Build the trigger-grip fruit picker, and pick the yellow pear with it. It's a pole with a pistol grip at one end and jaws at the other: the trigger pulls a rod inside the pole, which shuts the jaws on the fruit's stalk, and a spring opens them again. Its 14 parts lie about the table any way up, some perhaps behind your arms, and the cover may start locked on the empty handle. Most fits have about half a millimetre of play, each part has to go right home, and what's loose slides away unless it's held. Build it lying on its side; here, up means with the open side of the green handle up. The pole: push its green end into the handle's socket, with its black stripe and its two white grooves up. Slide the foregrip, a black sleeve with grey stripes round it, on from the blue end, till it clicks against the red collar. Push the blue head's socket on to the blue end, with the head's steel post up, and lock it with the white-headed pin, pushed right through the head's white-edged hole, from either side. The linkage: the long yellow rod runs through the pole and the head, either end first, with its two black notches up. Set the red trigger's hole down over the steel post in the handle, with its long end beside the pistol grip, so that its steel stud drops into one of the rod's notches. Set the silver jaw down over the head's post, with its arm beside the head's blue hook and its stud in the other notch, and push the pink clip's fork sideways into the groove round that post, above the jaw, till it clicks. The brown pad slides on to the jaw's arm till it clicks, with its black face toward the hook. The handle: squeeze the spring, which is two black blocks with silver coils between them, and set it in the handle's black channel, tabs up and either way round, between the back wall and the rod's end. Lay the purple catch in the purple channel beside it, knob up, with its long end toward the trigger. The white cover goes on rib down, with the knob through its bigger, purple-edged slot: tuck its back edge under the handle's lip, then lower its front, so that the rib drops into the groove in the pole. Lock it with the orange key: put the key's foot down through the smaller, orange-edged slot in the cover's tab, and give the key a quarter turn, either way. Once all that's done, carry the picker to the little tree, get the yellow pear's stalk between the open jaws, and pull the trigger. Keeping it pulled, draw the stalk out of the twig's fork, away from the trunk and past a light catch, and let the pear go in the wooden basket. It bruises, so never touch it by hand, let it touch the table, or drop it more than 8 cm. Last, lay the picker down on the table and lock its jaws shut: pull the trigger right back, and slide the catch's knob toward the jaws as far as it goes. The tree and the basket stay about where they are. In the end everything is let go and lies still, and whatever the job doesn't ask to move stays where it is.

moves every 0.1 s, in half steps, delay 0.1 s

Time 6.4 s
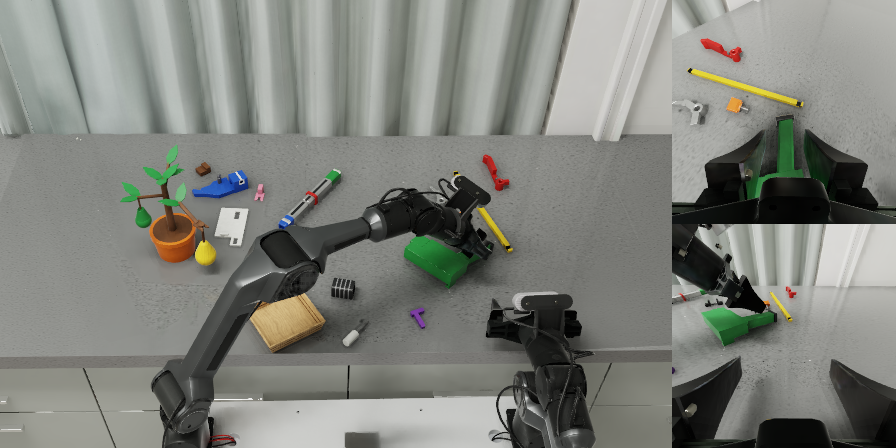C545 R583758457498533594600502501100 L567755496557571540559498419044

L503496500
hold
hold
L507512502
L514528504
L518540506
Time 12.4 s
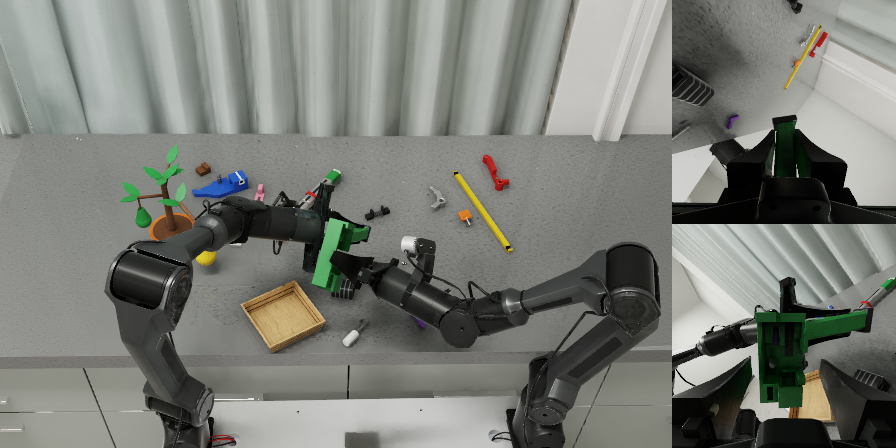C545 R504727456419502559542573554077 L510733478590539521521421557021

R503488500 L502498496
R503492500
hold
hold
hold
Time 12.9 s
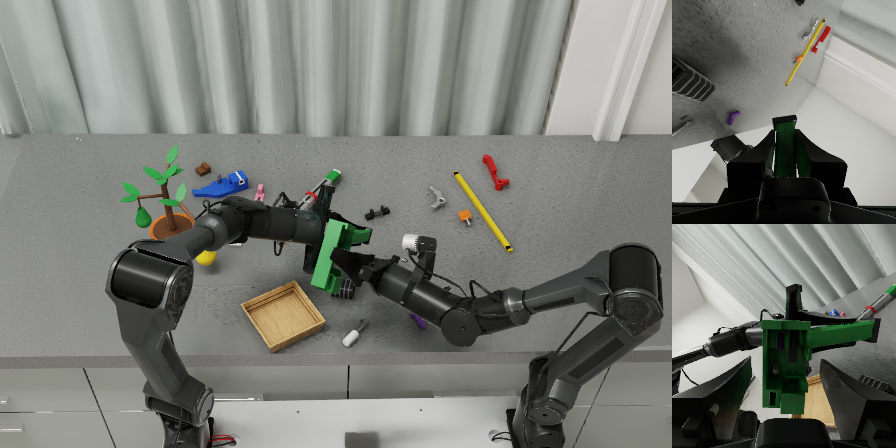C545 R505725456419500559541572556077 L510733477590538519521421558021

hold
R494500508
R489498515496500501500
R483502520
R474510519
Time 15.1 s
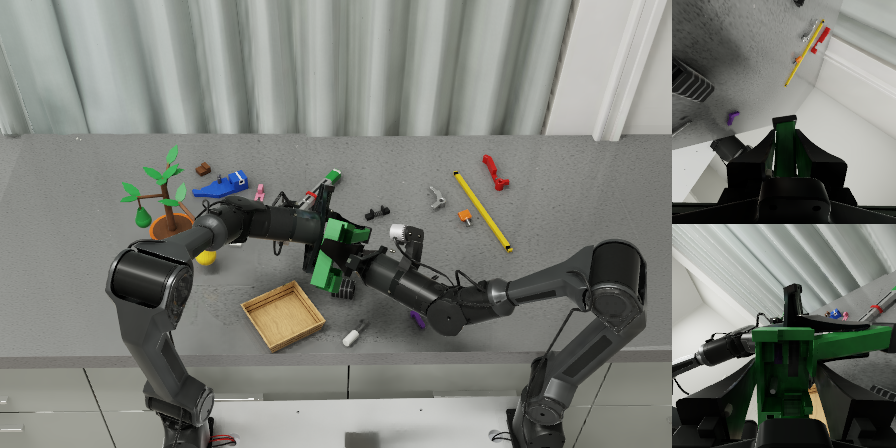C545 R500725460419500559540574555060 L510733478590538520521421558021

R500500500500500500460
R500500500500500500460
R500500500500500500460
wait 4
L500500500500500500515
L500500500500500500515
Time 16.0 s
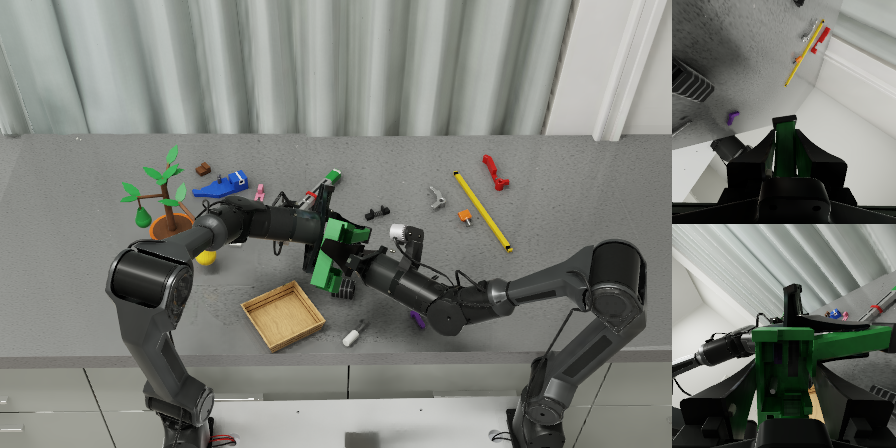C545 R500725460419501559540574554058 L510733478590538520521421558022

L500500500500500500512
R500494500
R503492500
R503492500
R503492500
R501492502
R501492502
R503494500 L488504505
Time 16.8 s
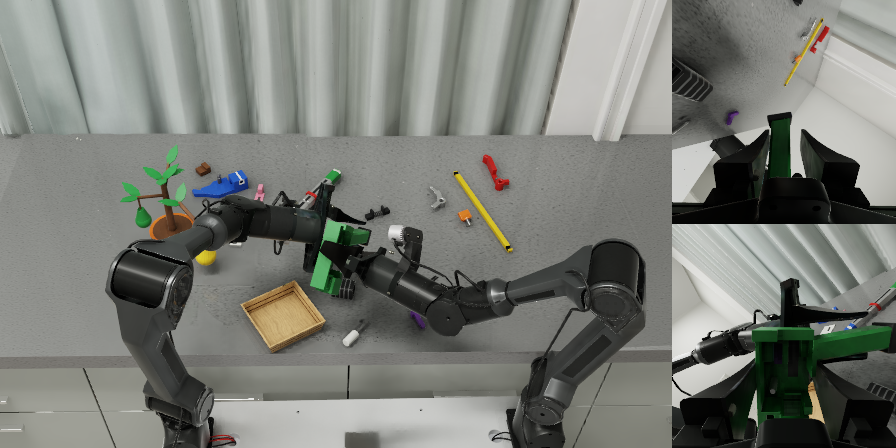C545 R500726460419502559541574554058 L510733478591538519520421558035

R500494500 L478504511
L466506516
L460508518
L465508514
L472508511
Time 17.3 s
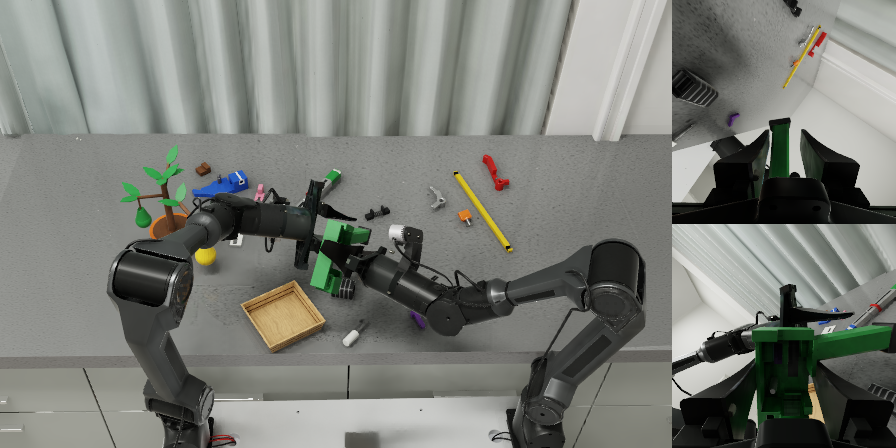C545 R500725460419501559541574554058 L505733480591537520519421558035

R501476504500502500490 L482506507
R499454508502504499490 L491504505
R501432510499504498490 L497502503
R502426511495502497490 L497502503
R506448519482498494490 L497502503
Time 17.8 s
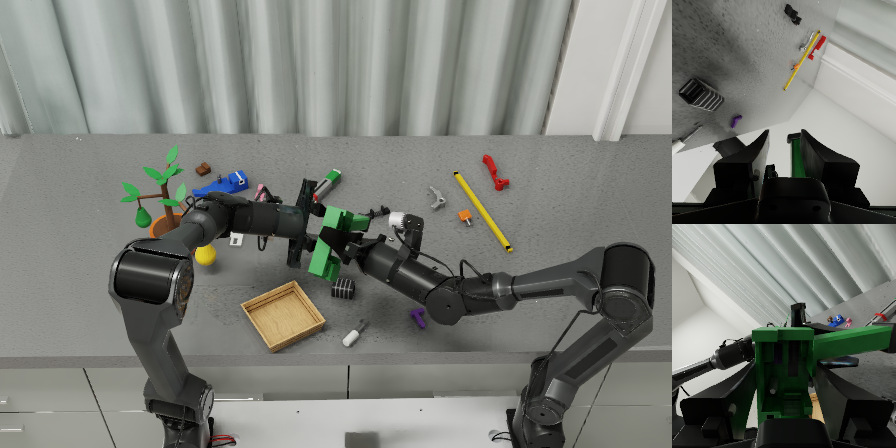C545 R499717461420500560541574554058 L503733481591537520520421558035

R509470526472496492490 L497502503
R523510546453500488490
R537538561434504485490
R565566573422518486490
R586584576415528484490
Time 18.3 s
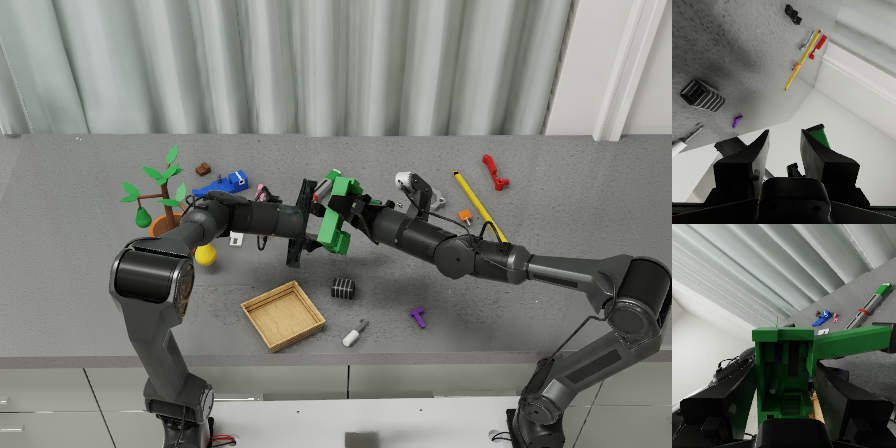C545 R504713472423519561546583533058 L502734481591538519520421558035

R608590568418540484490
R620590560419550483490
R634588548425558483490
R643584538426562484490
R651578523429568488490
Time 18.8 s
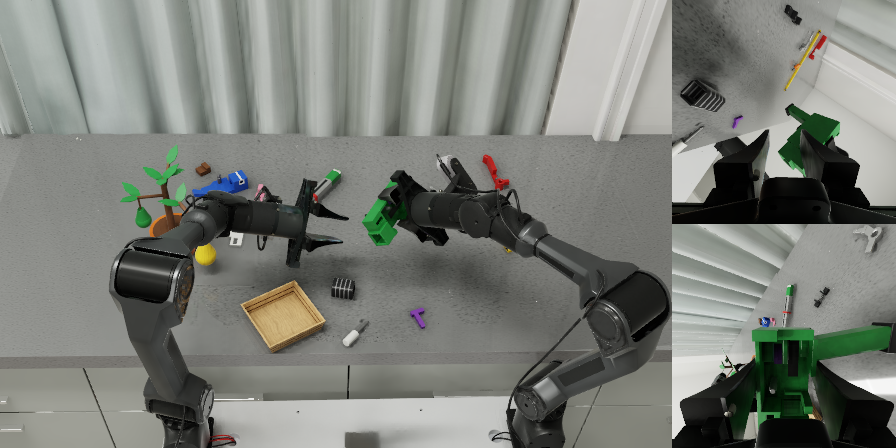C545 R529726486447557563554580473058 L502734481591538519520421558035

R654572510431572488490
R654568492436576489490
R653566479436578489490
R644566466438576490490
R634564456440574488490
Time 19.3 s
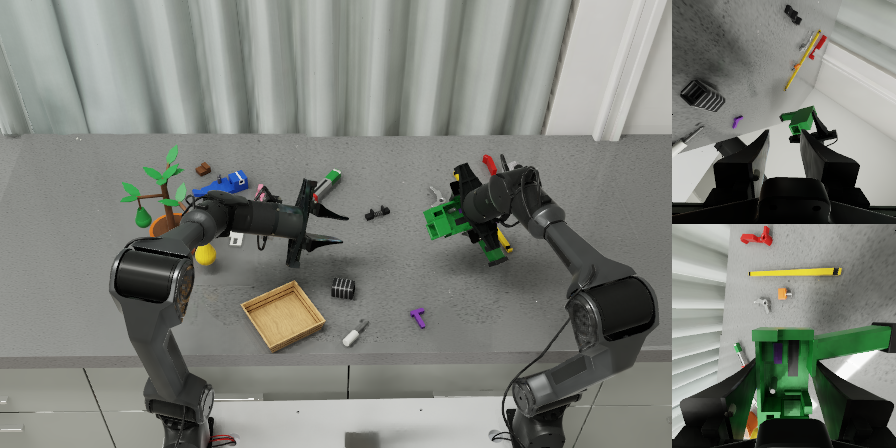C545 R560735489483582555531557424058 L502734481591538519520421558035

R617564449443568489490
R605564444443564489490
R578574446444550490490
R559580449444540490490
R533592453443526491490
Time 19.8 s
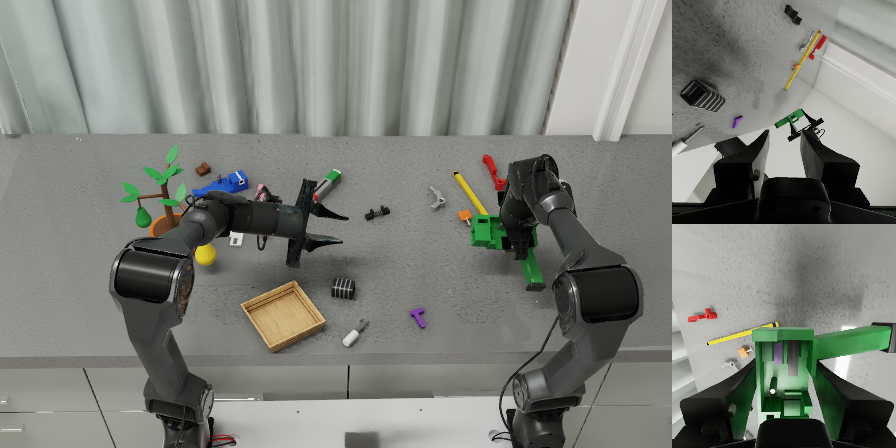C545 R581743485507594534498534406058 L502734481591538519520421558035

R519600455443518491490
R512596453445514492490
R510590447448512492490
R508578445454510492490
R508570445458508494490
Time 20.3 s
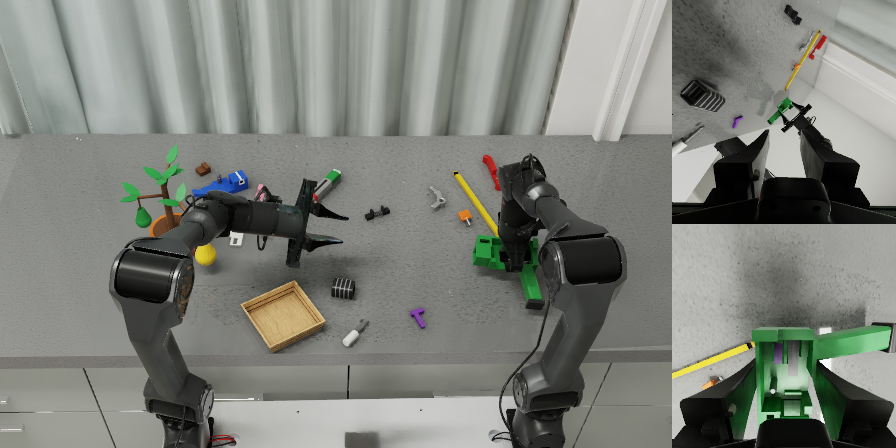C545 R583758486512598514490515402058 L502734481591538519520421558035

R508550445464506494490
R507534444468506493490
R509524443469506495490
R509522443471506494490
R509522443469504495490
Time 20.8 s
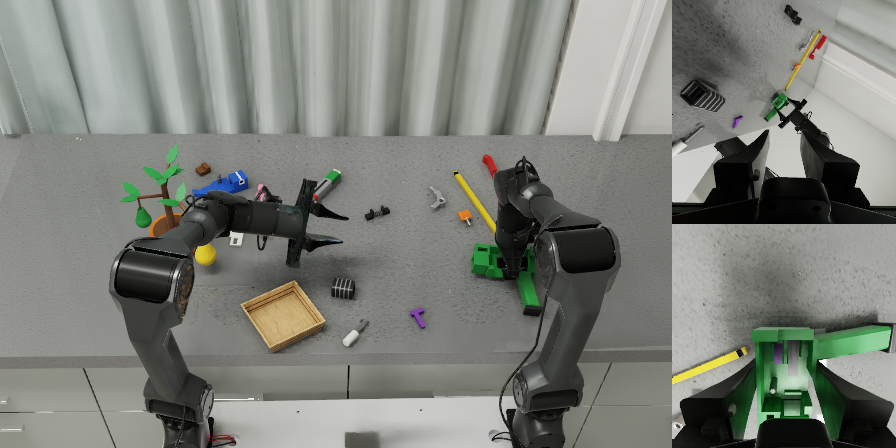C545 R583763486513599510489511401058 L502734481591538519520421558035

R509522443469504495490
R508520445472504495490
R506514452476504497490
R504508465483504499490
R503502479490504498490
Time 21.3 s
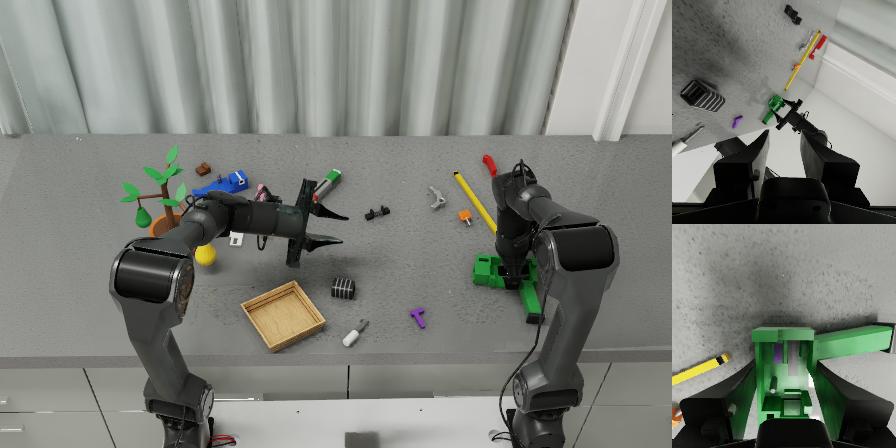C545 R584765481515599501489503401058 L502734481591538519520421558035

R502498487494502500490
R499496493
R500498497
hold
hold
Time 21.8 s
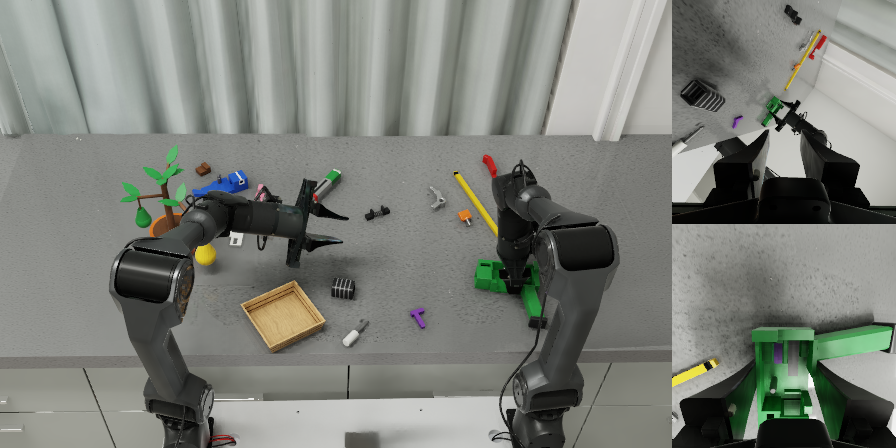C545 R584765479515599497488499401058 L502734481591538519520421558035

hold
R501506502
R504514505504502502490
R504514505
R502510506
R501506504
R501506504
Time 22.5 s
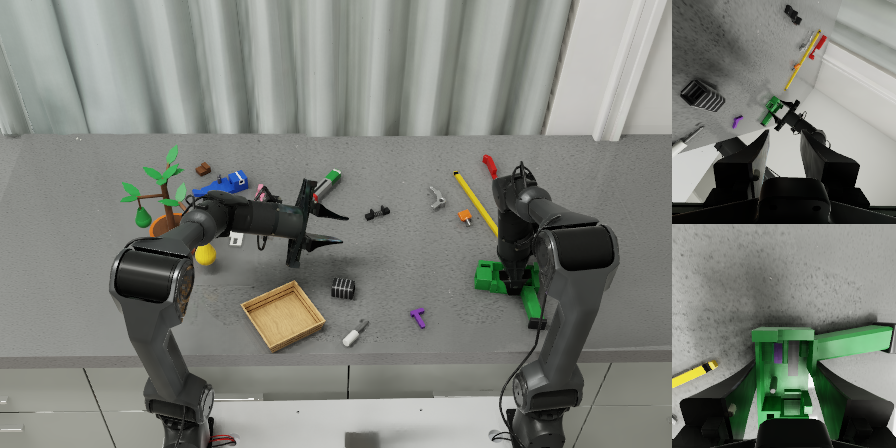C545 R585766479515599498487500401058 L502734481591538519520421558035

R501508504
R501506504
R503506503
R501506502
R501506502
R501506502
R501504502
R500504500
R500504500
R500504500
R500504500
R500504500
R500504500
R500504500
R500504500
R500504500 L499508508509504508507
R500504500 L497514518519506516507
R500504500 L490524535533510529500
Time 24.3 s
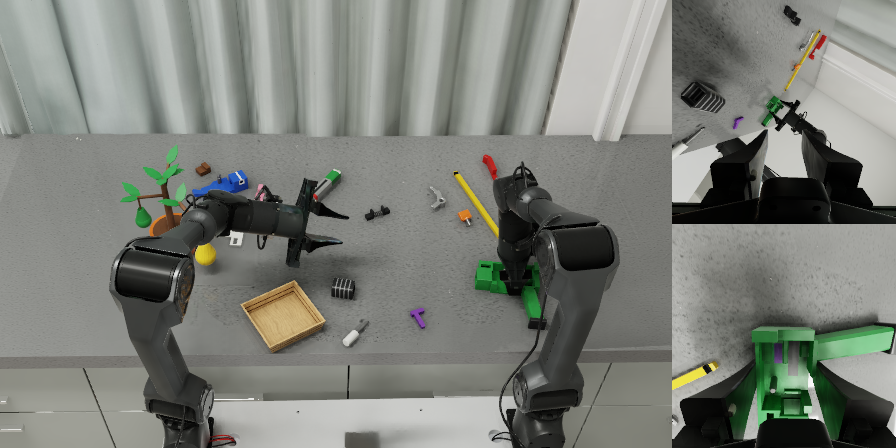C545 R585766479515599498487500401058 L502734482590539519523420556040

R500504500 L484532548544512539500
R500504500 L476538568556516550500
R500504500 L471540580563518554500
R500504500 L465540591566520559500
R500504500 L461538596571520561500
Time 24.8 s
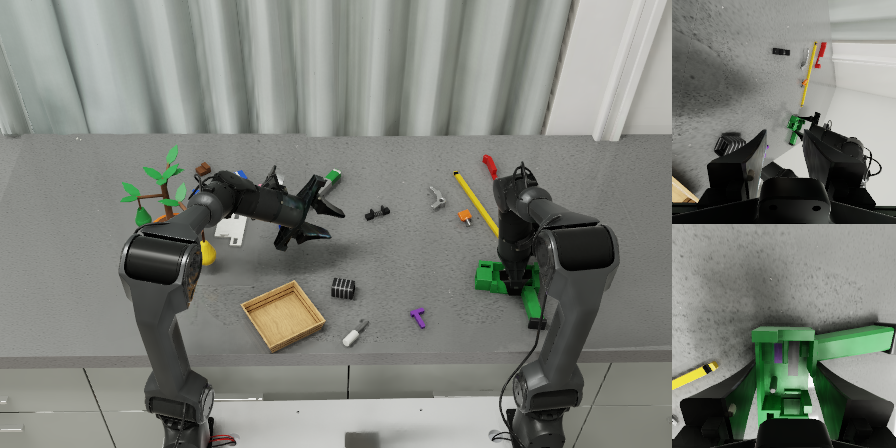C545 R585766479515599498487500401058 L499740492580556522551418524041

R500504500 L460538600572522562500
R500504500 L458534605575524562500
R500504500 L458528607575526562500
R500504500 L456520609575528562500
R500504500 L458512605571528561500
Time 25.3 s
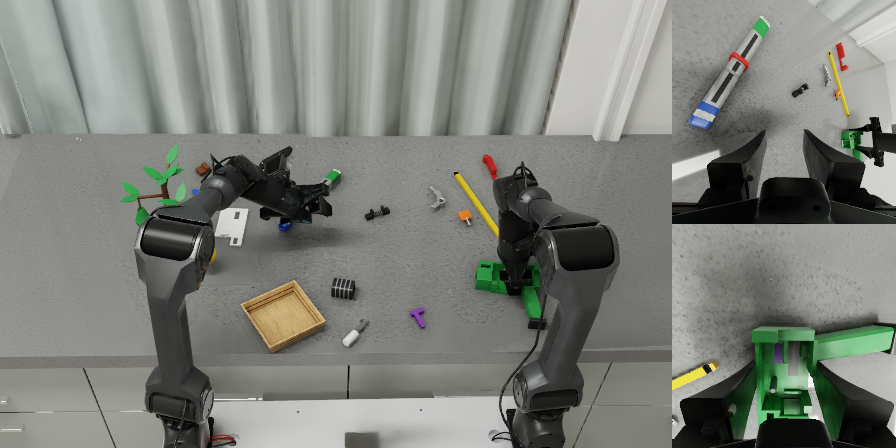C545 R585766479515599498487500401058 L492751510560573533580444478041

R500504500 L461506599568528558500
R500504500 L465502588561524550500
R500504500 L468496580558520545500
R500504500 L475490569550516536500
R500504500 L477484562546512532500
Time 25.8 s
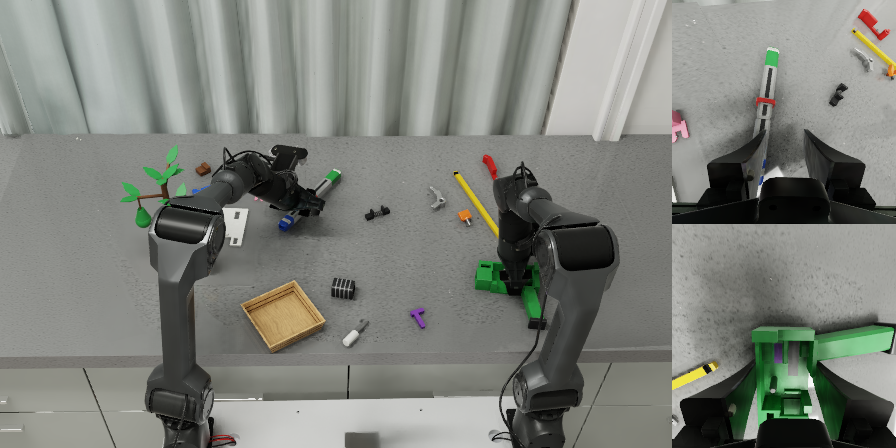C545 R585766479515599498487500401058 L487760523545578543583481447041

R500504500 L484472548538506520500
R500504500 L486462539532500512500
R500504500 L489456533528496508500
R500504500 L489456530525494505500
R500504500 L489456530525494505500
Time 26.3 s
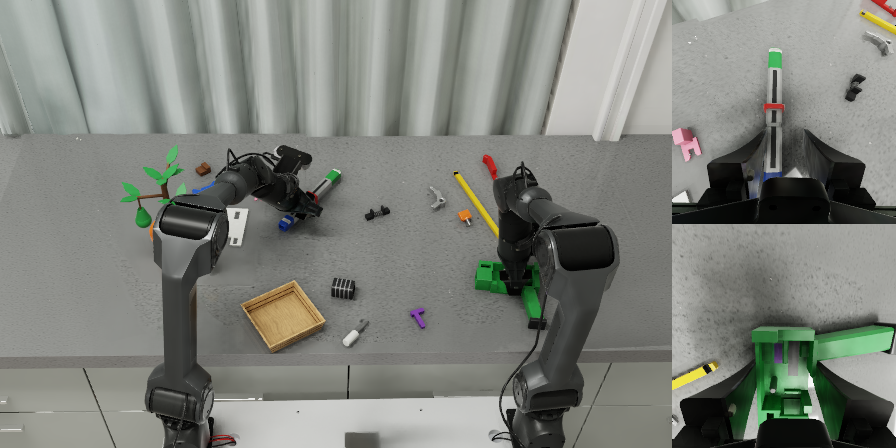C545 R585766479515599498487500401058 L485763526542579545580492441041

R500504500 L489456530525494505500
R500504500 L491458526522494505500
R500504500 L493464519518496503500
R500504500 L496474514511496501500
R500504500 L497486508507498499500
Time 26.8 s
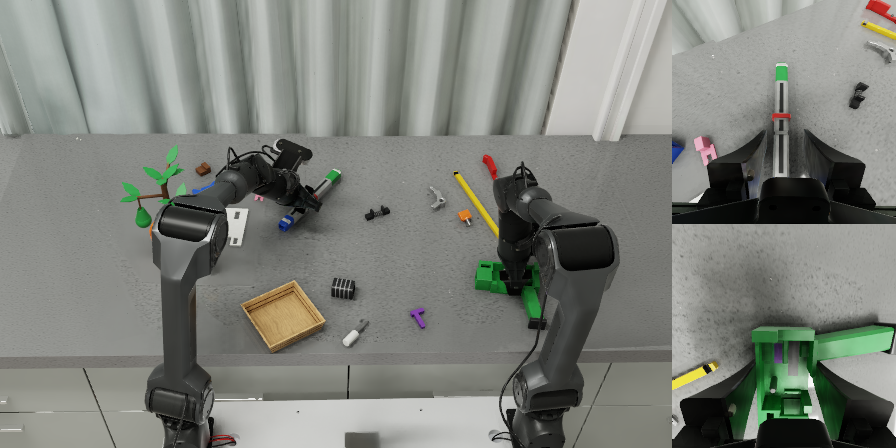C545 R585766479515599498487500401058 L485759529539575553581499441041

R500504500 L498494504
R500504500
R500504500
R500504500
R500504500
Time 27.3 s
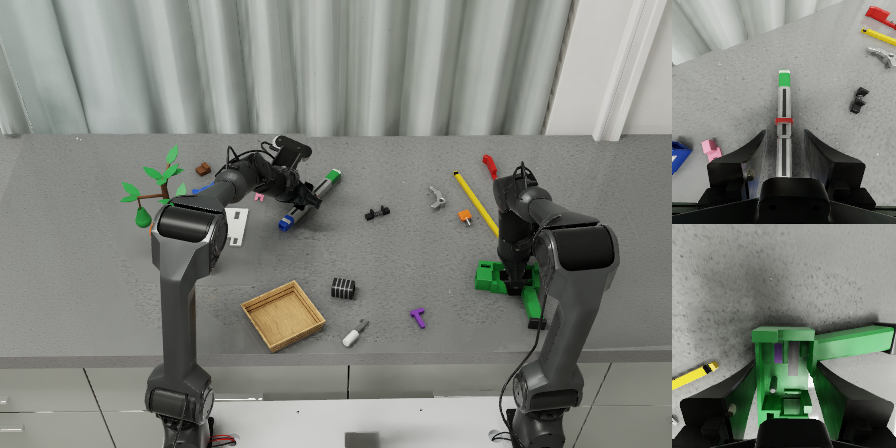C545 R585766479515599498487500401058 L484757530539574555581500442041

R500504500 L504516505
R500504500 L508530512
R500504500 L510546515
R500504500 L513558515
R500504500 L512554511
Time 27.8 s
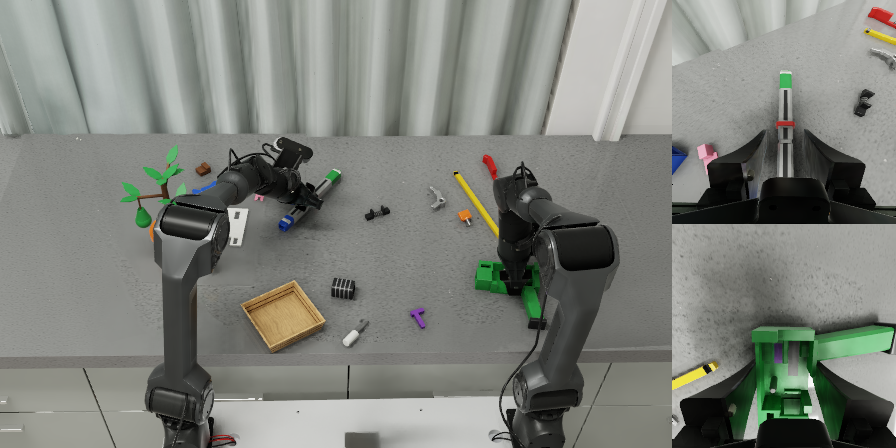C545 R585766479515599498487500401058 L485760532539573556582500442041

R500504500 L509546508
R500504500 L507532502
R500504500 L504522499
R500504500 L505516496
R500504500 L503514495
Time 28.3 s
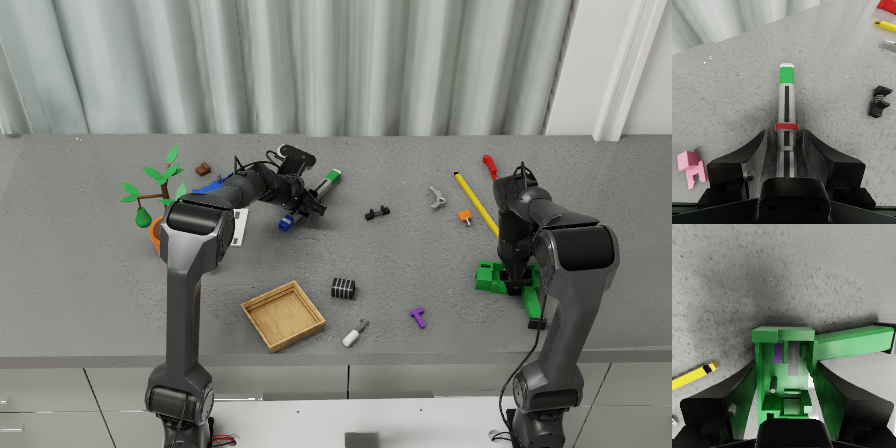C545 R585766479515599498487500401058 L486766534539573556582500442041

R500504500 L503514495
R500504500 L503514495
R500504500 L502512496
R500504500 L502508496
R500504500 L500506497
R500504500
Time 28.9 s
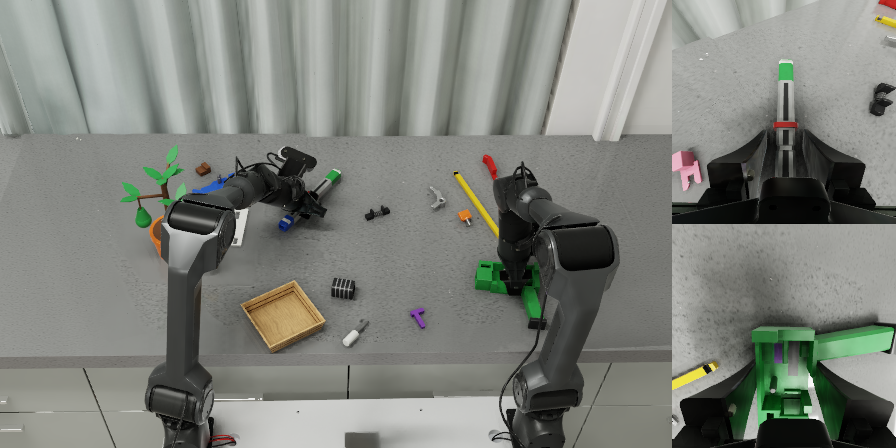C545 R585766479515599498487500401058 L487767534539573555582500442041

R500504500
R500504500
R500504500
R500504500 L500500497498500501460
R500504500 L500500497498500501460
R500504500 L502500499497500500474
R500504500 L502500499499500498481
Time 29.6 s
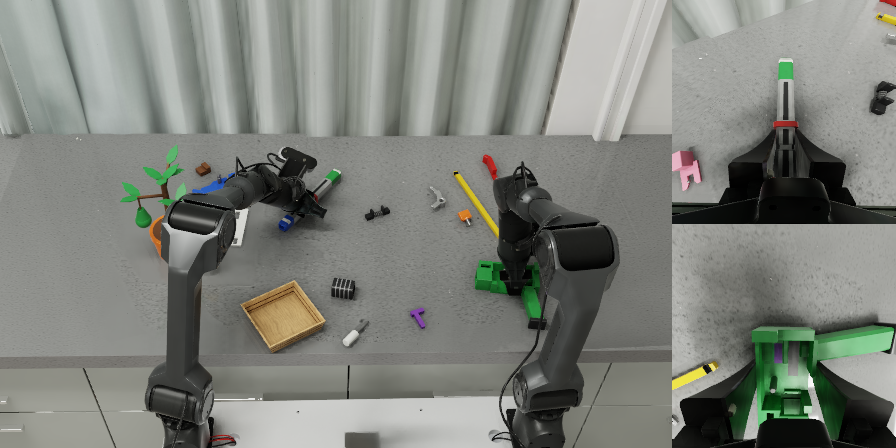C545 R585766479515599498487500401058 L487767534539574555582500442020

R500504500 L502500499500500500481
R500504500 L502500499500502500481
R500504500
R500504500
R500504500
R500504500
R500504500
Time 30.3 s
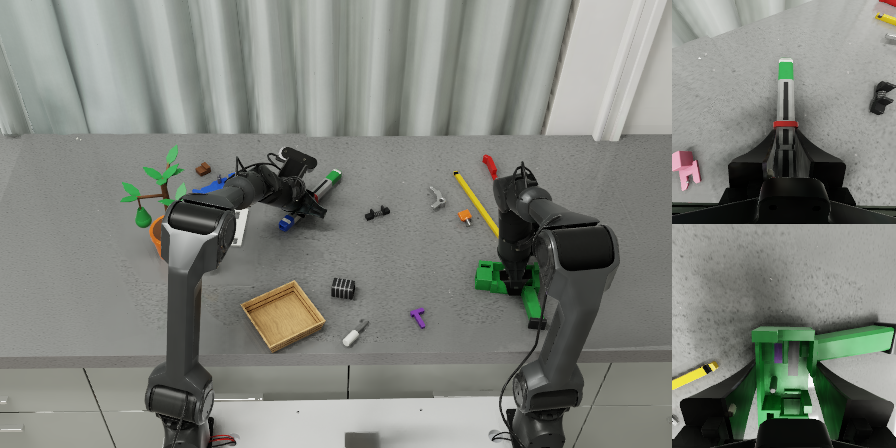C545 R585766479515599498487500401058 L487767534539574555581500442020

R500504500
R500504500
R500504500
R500504500
R500504500
R500504500
R500504500
R500504500
L502480499
R500504500 L505460496500502500490
R500504500 L534444478498516501490
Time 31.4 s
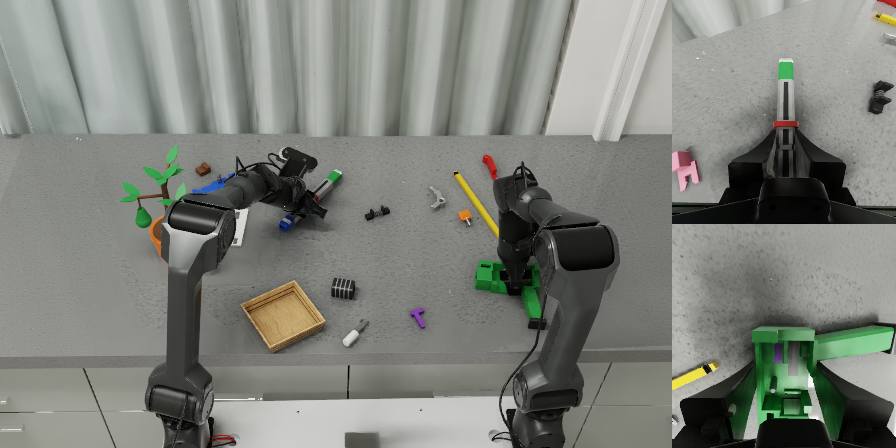C545 R585766479515599498487500401058 L487767533539575554581499441020

R500504500 L561430466501528502490
R500504500 L591422446504544502490
R500504500 L606424430503554503490
R500504500 L611438415504562505490
R500504500 L608452405504564505490
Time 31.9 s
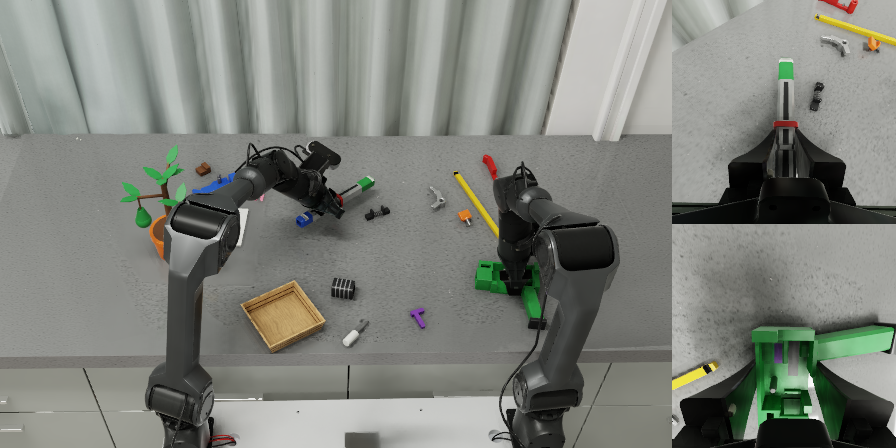C545 R585766479515599498487500401058 L502758522550578538563497422020

R500504500 L600470401505564503490
R500504500 L593482402506562500490
R500504500 L584492407505558496490
R500504500 L579500411502554493490
R500504500 L571508417501548492490
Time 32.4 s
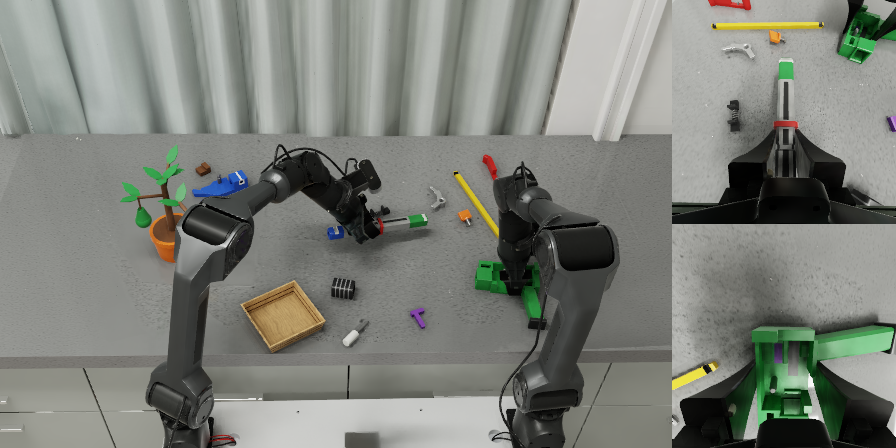C545 R585766479515599498487500401058 L520757502559580513522500403020

R500504500 L564518421499542493490
R500504500 L557522428498536491490
R500504500 L551526430496534493490
R500504500 L547526441495526494490
R500504500 L545526451495520494490
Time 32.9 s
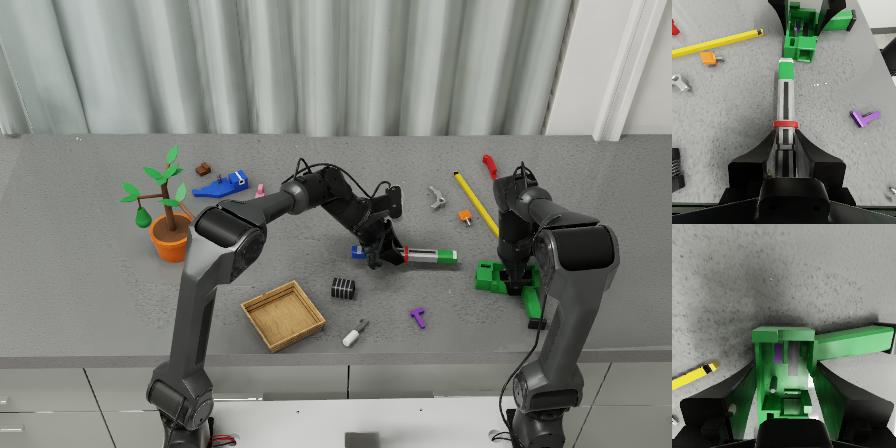C545 R585766479515599498487500401058 L531761489562578498494502400020

R500504500 L539526466495510494490
R500504500 L534526478495504494490
R500504500 L524514488495500494490
R500504500 L515504493496498495490
L510496494496498495490
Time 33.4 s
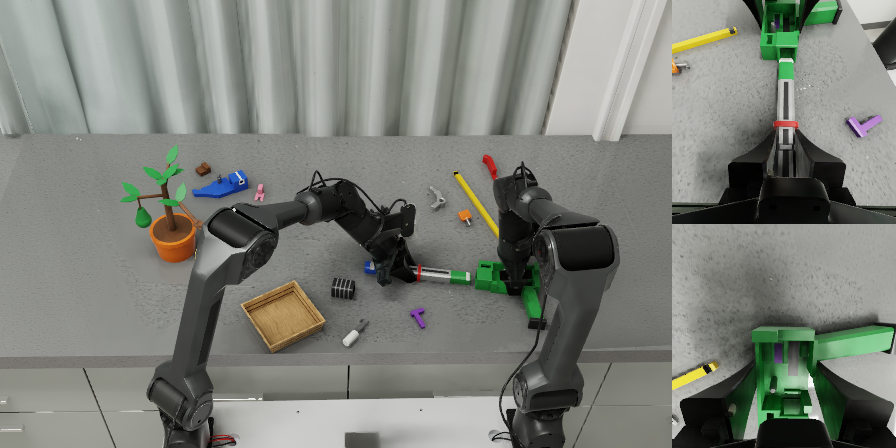C545 R585766479515599498487500401058 L537767484563577492486501401020

R500504500 L509496495495498497490
R500504500 L509496492495500497490
R500504500 L508496493495500497490
R500504500 L508494493
R500504500 L506496495
R500504500 L503496497
